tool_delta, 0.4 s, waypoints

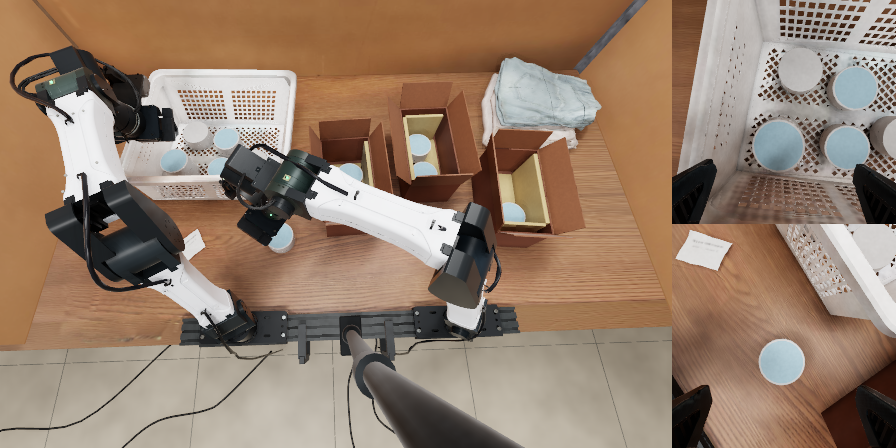R -141 603 242, -35 92 19, 52 2 85, 90. L -409 593 433, -5 91 42, 100 3 7, 90. Camera 790, 0 94 34, 100 0 0

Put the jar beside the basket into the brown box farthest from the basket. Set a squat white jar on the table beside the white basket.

R481496543495496506501 L481487525502495494501
